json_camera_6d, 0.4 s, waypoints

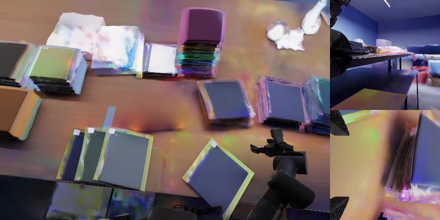R 554 198 1276, -19 -9 98, 95 -26 16, 104. L 308 561 1219, 98 -14 12, -4 47 88, 9. Camera 1343, 2 -48 -88
{"right": {"position": [0.554, 0.198, 1.276], "rotation": [-0.235, -0.962, -0.138, 0.953, -0.256, 0.165], "gripper": 0.104}, "left": {"position": [0.308, 0.561, 1.219], "rotation": [0.182, 0.869, -0.461, -0.039, 0.475, 0.879], "gripper": 0.009}}

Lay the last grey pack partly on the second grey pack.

{"right": {"position": [0.556, 0.197, 1.275], "rotation": [-0.236, -0.961, -0.143, 0.952, -0.259, 0.166], "gripper": 0.105}, "left": {"position": [0.304, 0.549, 1.195], "rotation": [0.184, 0.868, -0.462, -0.032, 0.475, 0.880], "gripper": 0.000}}
